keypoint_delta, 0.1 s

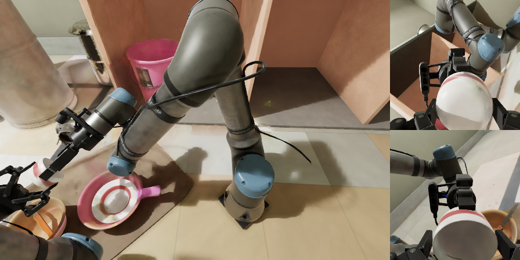R -435 437 264, -66 32 -68, -47 54 70, 87. L -442 440 262, 75 -18 64, 47 82 -32, 75. Camera 692, -2 72 69, 100 3 0

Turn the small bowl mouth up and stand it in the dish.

R500500501499503502503499496 L500500500481467513519533487
